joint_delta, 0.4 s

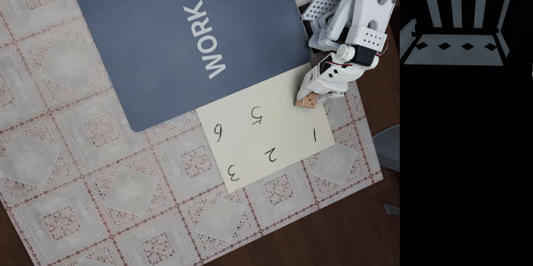R joints -53 -69 75 55 94, 84 118 45, 29 37 -88, -80 59 -2, 28. Camera 416 -61 737, -15 21 -97, -90 38 22

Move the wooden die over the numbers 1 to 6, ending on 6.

R486473613420505472
